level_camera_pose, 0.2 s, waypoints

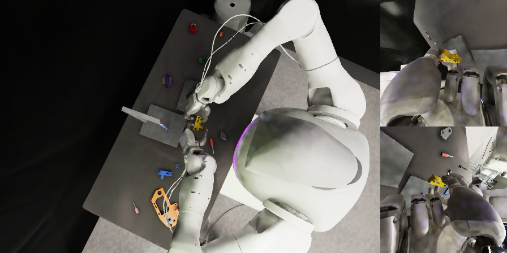R 36 935 126, 21 92 -34, 90 -32 -31, 36, tips -54 -64 201, -52 -109 200, -29 -70 100, -9 -76 95, 8 -85 85. L 41 949 84, 44 76 48, -89 31 32, 41, tips -49 72 196, -48 123 196, -23 78 97, -4 79 90, 17 85 83. Camera 1089, 0 100 9, 100 0 0
R509734282521592466590468469036t500500500i500500500m500500500r500500500l500500500 L510737271544576548411531532041t500500500i500500500m500500500r500500500l500500500

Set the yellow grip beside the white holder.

R509735281521592466590468469036 L510737271544576548411531532000
